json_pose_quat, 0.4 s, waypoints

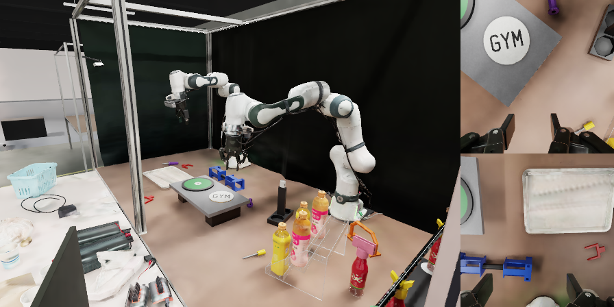R 502 -445 448, -15 -4 -99, 4 -100 3, 87. L 594 271 339, 0 -7 -100, -64 76 -5, 47. Camera 1284 1222 755, -56 -78 -28, -82 58 0
{"right": {"position": [0.502, -0.445, 0.448], "rotation": [0.018, 0.997, 0.021, -0.077], "gripper": 0.087}, "left": {"position": [0.594, 0.271, 0.339], "rotation": [0.012, 0.342, -0.939, 0.032], "gripper": 0.047}}

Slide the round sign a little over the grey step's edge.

{"left": {"position": [0.619, 0.187, 0.316], "rotation": [0.000, 0.311, -0.951, 0.002]}}
